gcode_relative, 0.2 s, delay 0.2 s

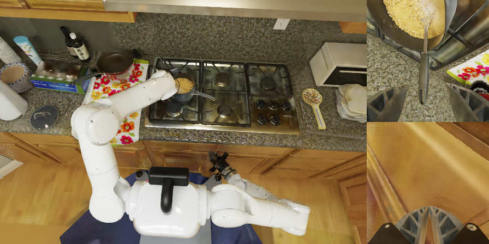R 350 -200 -150, 78 53 -33, 62 -57 54, 0. L 649 72 208, 74 5 -67, -38 85 -36, 50. Camera -86 -45 1087, 46 1 -89, 5 -100 1

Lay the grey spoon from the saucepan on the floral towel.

T1 G91 G1 X1.4 Y0.5 Z0.5
T2 G91 G1 X-0.4 Y-0.1 Z0.0 A0.0 B0.0 C0.0 S51.3
